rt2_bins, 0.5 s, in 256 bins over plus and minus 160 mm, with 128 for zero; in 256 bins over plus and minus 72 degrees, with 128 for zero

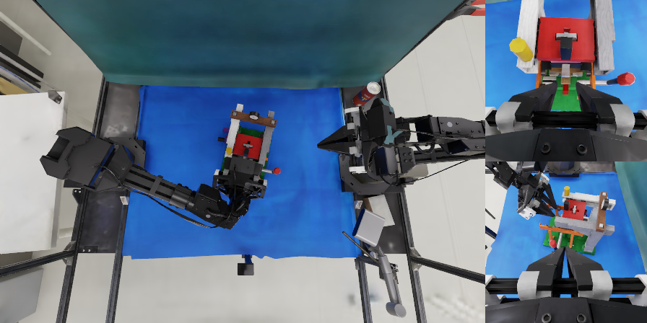R 5 -198 300, 2 81 -59, 100 -1 2, 0. L -35 0 161, 69 -14 -71, -19 -98 1, 29. Camera -147 15 801, 21 -2 -98, 2 -100 2

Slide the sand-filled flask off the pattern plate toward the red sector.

0 128 128 128 128 128 128 255 138 126 117 128 128 127 145
